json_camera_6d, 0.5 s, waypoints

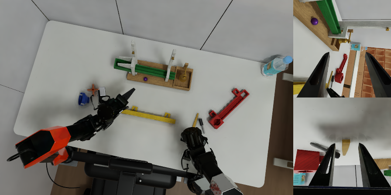R 217 157 1015, 13 -34 93, -95 -32 1, 33. L -63 -18 912, 62 -66 43, 29 -32 -90, 55. Camera 1047, 1 -18 -98
{"right": {"position": [0.217, 0.157, 1.015], "rotation": [-0.293, 0.886, 0.358, -0.948, -0.319, 0.014], "gripper": 0.033}, "left": {"position": [-0.063, -0.018, 0.912], "rotation": [-0.730, -0.683, 0.001, 0.294, -0.316, -0.902], "gripper": 0.055}}

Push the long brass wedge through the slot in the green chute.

{"right": {"position": [0.219, 0.156, 1.023], "rotation": [-0.298, 0.891, 0.344, -0.945, -0.325, 0.023], "gripper": 0.032}, "left": {"position": [-0.063, -0.018, 0.912], "rotation": [-0.730, -0.684, -0.001, 0.296, -0.315, -0.902], "gripper": 0.056}}
